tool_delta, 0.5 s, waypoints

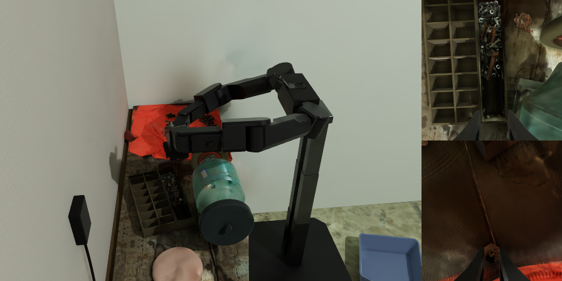R -162 1160 1532, -9 91 -40, -97 0 22, 13. L -132 915 1205, -12 93 35, 95 0 32, 24. Camera 1177, 0 56 83, 100 0 0

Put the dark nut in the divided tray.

R589491468500514501487 L500500500500500500501
